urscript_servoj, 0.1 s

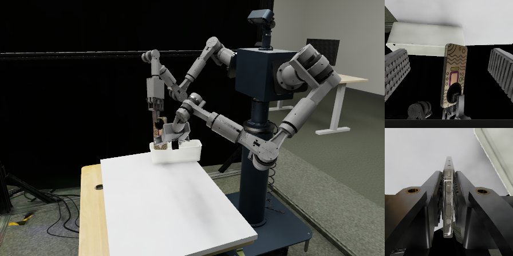R joints -45 101 106 -103 25 130 76, 473 -114 264, 11 35 -93, -73 -60 -31, 10. L joints 38 78 -66 -82 -83 75 -136, 463 95 215, -6 -77 -64, 100 -7 -1, 78. Camera 741 1147 684, -32 -88 -34, -94 34 0
servoj([-0.7787, 1.7557, 1.8549, -1.7894, 0.4400, 2.2695, 1.3269]) # right
rq_move(225) # right
servoj([0.6706, 1.3672, -1.1498, -1.4312, -1.4432, 1.3150, -2.3802]) # left
rq_move(9) # left

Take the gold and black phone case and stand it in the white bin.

servoj([-0.6923, 1.7574, 1.8599, -1.7209, 0.3038, 2.3568, 1.4988]) # right
rq_move(243) # right
servoj([0.6663, 1.3681, -1.1472, -1.4207, -1.4459, 1.3199, -2.3754]) # left
rq_move(0) # left
